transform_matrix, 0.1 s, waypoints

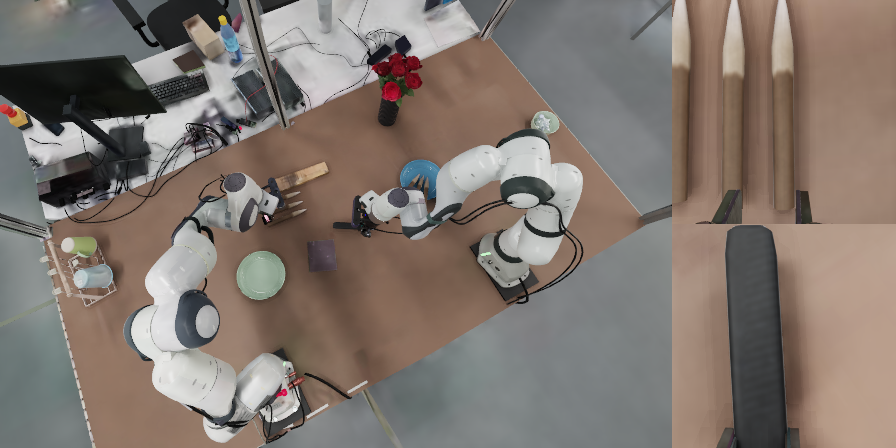R 355 -71 29, 14 23 -96, 83 -55 -1, 26. L 558 252 115, -1 -11 -99, -100 7 0, 32. Camera 56 210 1343, 26 -14 -96, -46 -89 0
right matrix: 0.532 0.834 0.144 0.355 0.803 -0.551 0.228 -0.071 0.270 -0.006 -0.963 0.029; gripper: 0.026
left matrix: -0.072 -0.997 -0.008 0.558 -0.991 0.072 -0.112 0.252 0.113 0.000 -0.994 0.115; gripper: 0.032

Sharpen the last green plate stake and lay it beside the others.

right matrix: 0.548 0.821 0.159 0.359 0.786 -0.571 0.239 -0.070 0.287 -0.006 -0.958 0.020; gripper: 0.049
left matrix: -0.077 -0.997 -0.007 0.551 -0.993 0.077 -0.085 0.260 0.086 0.000 -0.996 0.142
